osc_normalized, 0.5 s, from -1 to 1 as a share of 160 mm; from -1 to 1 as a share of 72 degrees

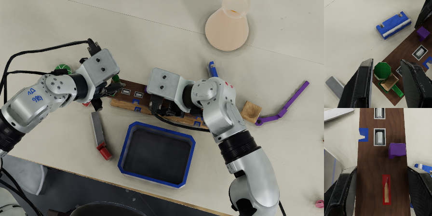R 337 23 75, 3 70 -71, 100 -3 1, 44. L 349 105 108, 47 -53 -71, -74 -67 1, 25. Camera 102 -44 918, 25 6 -97, 22 -98 0

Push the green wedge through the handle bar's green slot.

[0.000, 0.000, 0.000, 0.000, 0.000, 0.000, 1.00, -0.093, 0.103, 0.134, 0.002, 0.000, -0.003, 0.35]
